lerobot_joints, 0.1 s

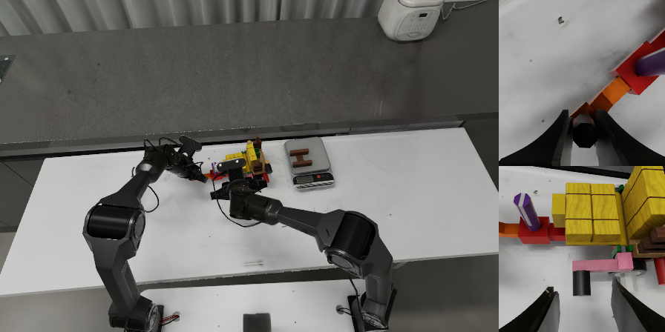R joints 57 111 -83 -46 47 73, 350 39 117, 63 7 -77, 19 -98 7, 39. L joints -9 110 -76 -17 42 36, 426 184 69, 31 -22 -93, -57 -82 0, 16. Camera -98 10 933, 53 -1 -85, -5 -100 -2
{"right_j1.pos": 57.0, "right_j2.pos": 111.2, "right_j3.pos": -82.7, "right_j4.pos": -45.8, "right_j5.pos": 46.7, "right_j6.pos": 73.1, "right_grip.pos": 39, "left_j1.pos": -8.5, "left_j2.pos": 109.7, "left_j3.pos": -76.3, "left_j4.pos": -17.5, "left_j5.pos": 41.8, "left_j6.pos": 36.1, "left_grip.pos": 16}

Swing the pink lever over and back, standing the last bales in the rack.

{"right_j1.pos": 57.6, "right_j2.pos": 113.3, "right_j3.pos": -82.3, "right_j4.pos": -46.5, "right_j5.pos": 47.8, "right_j6.pos": 74.8, "right_grip.pos": 40, "left_j1.pos": -8.5, "left_j2.pos": 109.7, "left_j3.pos": -76.3, "left_j4.pos": -17.5, "left_j5.pos": 41.8, "left_j6.pos": 36.1, "left_grip.pos": 0}
